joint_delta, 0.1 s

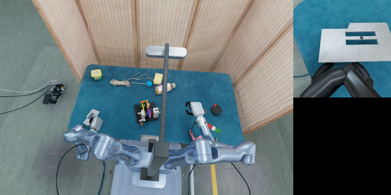R joints 7 -76 25 -108 -85 55 -21, 374 -232 192, 17 76 -62, 91 12 40, 17, tips -29 100 107, -50 113 131, -52 87 95, -55 85 65, -70 83 53. L joints -19 -93 34 -74 59 101 63, 251 460 49, 16 41 -90, 90 -43 -3, 33, tips 22 99 117, 45 122 139, 38 76 82, 48 74 63, 62 70 51. Camera -155 32 1297, 47 2 -88, 8 -100 2

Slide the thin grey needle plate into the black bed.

R474443473505416565402501 L400544415205374539717467l500500500
